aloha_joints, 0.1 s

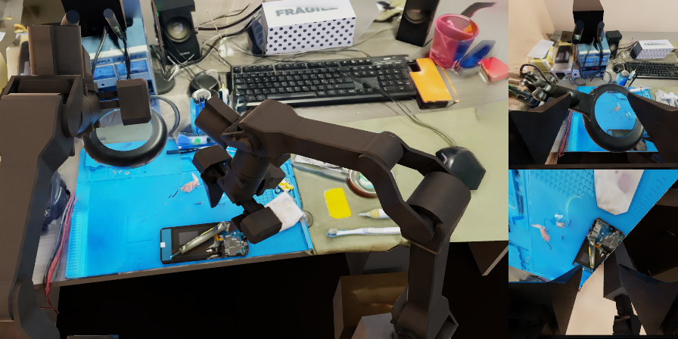R joints 43 103 80 -54 -15 106, 246 40 97, -3 33 -94, -88 -45 -13, 55. L joints -8 71 81 -52 -5 -6, 343 221 302, 75 -1 -66, 1 -100 2, 86. Camera -223 53 859, 59 -8 -80, -14 -99 0
[-0.133, 1.238, 1.417, -0.900, -0.090, -0.104, 1.00, 0.746, 1.805, 1.394, -0.951, -0.265, 1.850, 0.64]

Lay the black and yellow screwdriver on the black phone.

[-0.133, 1.238, 1.417, -0.900, -0.090, -0.104, 1.00, 0.745, 1.800, 1.396, -0.960, -0.265, 1.846, 0.63]
